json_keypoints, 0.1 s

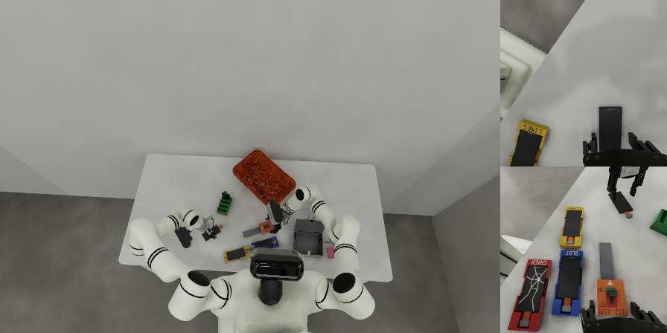R 347 -31 38, -12 40 -91, 96 28 0, 60. L 317 254 37, 10 -13 -99, 82 58 1, 53. Camera -90 48 1405, 48 1 -87, 0 -100 -1
{"right": {"points": [361.5, -79.1, 147.4, 309.1, -42.1, 38.3, 385.9, -19.3, 38.5]}, "left": {"points": [305.2, 270.1, 154.9, 347.3, 275.1, 36.8, 287.4, 232.8, 36.4]}}

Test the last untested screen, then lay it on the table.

{"right": {"points": [359.0, -72.4, 135.2, 306.0, -35.6, 26.3, 383.4, -12.5, 26.4]}, "left": {"points": [305.4, 269.9, 155.1, 347.7, 275.1, 37.0, 287.3, 232.4, 36.6]}}
